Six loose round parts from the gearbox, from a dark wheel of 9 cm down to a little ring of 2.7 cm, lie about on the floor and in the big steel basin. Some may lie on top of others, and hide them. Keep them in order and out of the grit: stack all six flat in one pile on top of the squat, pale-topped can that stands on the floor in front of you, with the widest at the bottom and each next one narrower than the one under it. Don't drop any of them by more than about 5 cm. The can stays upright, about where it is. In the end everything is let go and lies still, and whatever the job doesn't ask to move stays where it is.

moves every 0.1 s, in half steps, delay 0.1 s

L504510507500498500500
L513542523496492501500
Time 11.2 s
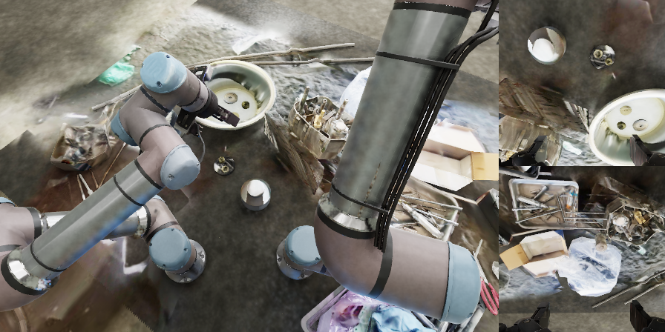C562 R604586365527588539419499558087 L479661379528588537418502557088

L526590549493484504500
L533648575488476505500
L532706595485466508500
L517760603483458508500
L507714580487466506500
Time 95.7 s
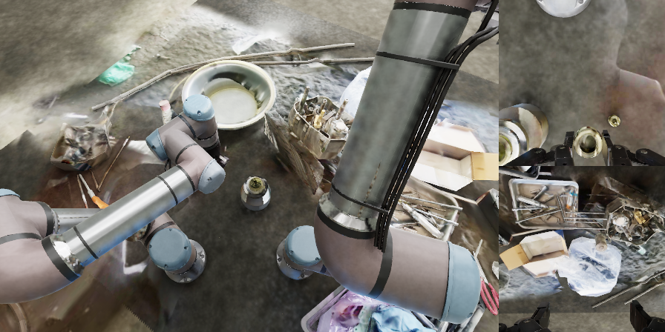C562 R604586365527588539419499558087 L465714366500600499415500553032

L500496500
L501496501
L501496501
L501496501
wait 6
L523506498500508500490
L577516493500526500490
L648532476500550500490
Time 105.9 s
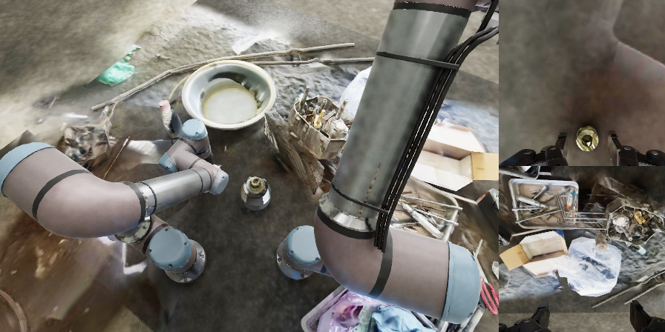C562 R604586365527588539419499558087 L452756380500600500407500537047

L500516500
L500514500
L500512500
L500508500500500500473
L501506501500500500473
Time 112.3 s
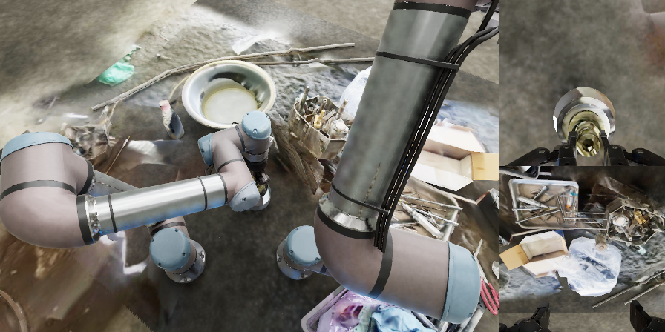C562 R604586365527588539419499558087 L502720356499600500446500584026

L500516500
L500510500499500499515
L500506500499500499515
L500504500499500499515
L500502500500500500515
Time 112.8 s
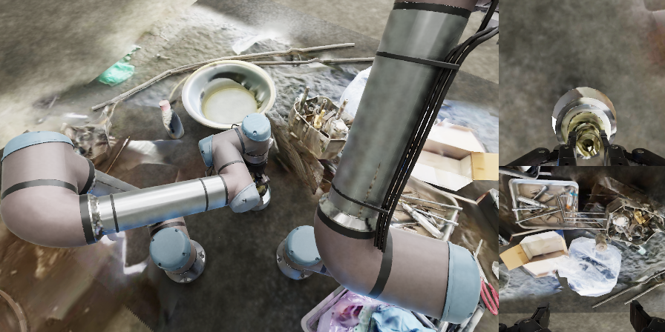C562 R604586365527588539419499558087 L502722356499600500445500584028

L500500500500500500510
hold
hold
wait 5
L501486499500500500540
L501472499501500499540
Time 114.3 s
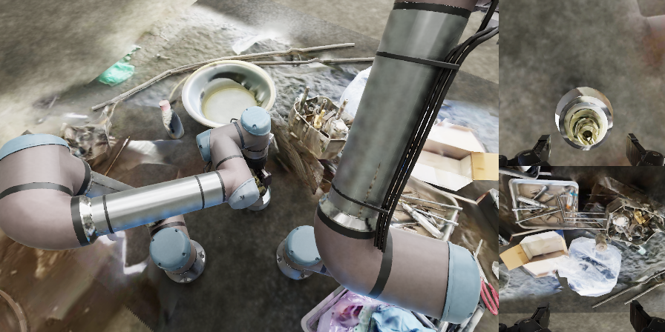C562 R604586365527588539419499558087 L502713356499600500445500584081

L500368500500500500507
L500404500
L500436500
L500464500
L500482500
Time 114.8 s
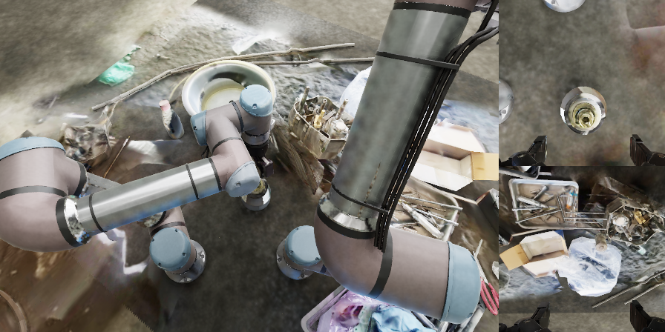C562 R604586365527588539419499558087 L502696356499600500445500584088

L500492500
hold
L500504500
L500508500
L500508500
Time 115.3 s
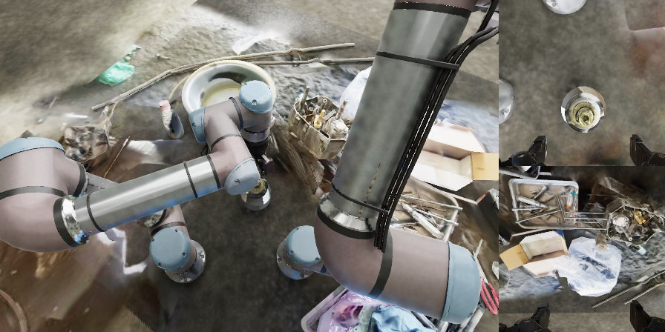C562 R604586365527588539419499558087 L502694356499600500445500584088

L500508500
L500506500
L500506500
L500504500
L500504500
hold
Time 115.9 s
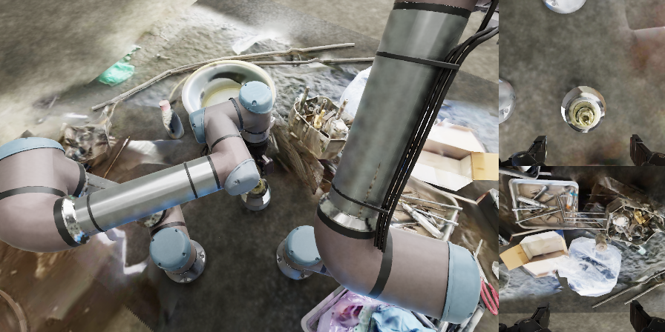C562 R604586365527588539419499558087 L502694356500600500445500584088

hold
hold
hold
hold
hold
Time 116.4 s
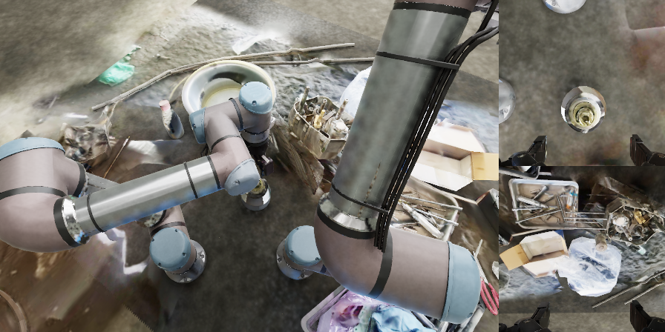C562 R604586365527588539419499558087 L502694356500600500445500584088

hold
hold
hold
hold
hold
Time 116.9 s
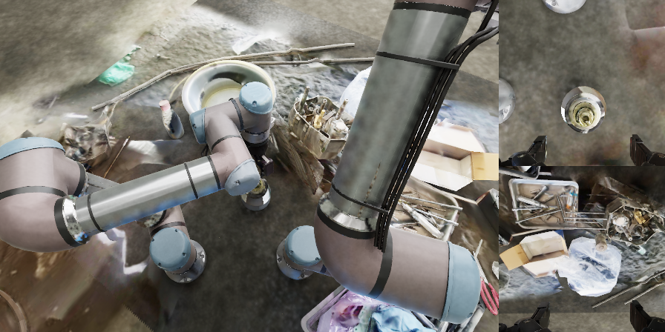C562 R604586365527588539419499558087 L502695356499600500445500584088

done
